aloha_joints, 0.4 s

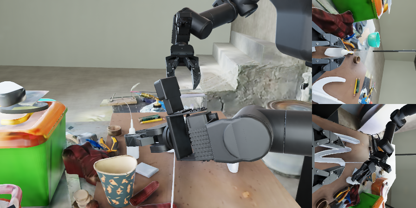R joints 28 -66 2 -129 -27 8 49, 271 -117 176, 4 85 -53, 100 -5 0, 55. L joints 8 28 -24 -107 10 15 -25, 416 29 77, 56 -74 -37, -79 -61 0, 28. Camera 399 690 399, -6 -94 -33, -100 6 1
[0.131, 0.486, -0.413, -1.873, 0.167, 0.258, -0.444, 0.26, 0.489, -1.147, 0.027, -2.259, -0.473, 0.148, 0.849, 0.51]

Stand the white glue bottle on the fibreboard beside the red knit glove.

[0.134, 0.486, -0.417, -1.870, 0.161, 0.253, -0.441, 0.52, 0.489, -1.147, 0.027, -2.259, -0.473, 0.148, 0.849, 0.52]
